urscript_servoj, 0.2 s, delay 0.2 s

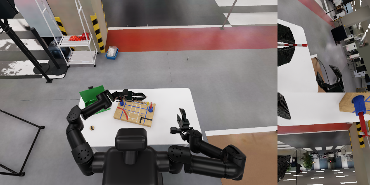R joints -75 -101 119 -135 6 28 -31, 428 -385 207, 96 9 -26, 27 -6 96, 80. L joints -75 37 -88 -84 50 -6 -34, 526 -98 282, 11 -95 -28, -96 -3 -29, 5. Camera -108 -42 1327, 55 -1 -84, -2 -100 -1
servoj([-1.3066, -1.7704, 2.0809, -2.3631, 0.1040, 0.4869, -0.5409]) # right
rq_move(41) # right
servoj([-1.3169, 0.6497, -1.5292, -1.4673, 0.8799, -0.1118, -0.5877]) # left
rq_move(241) # left

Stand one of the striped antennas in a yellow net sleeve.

rq_move(40) # right
servoj([-1.2705, 0.6112, -1.5031, -1.4313, 1.0072, -0.0784, -0.5988]) # left
rq_move(255) # left
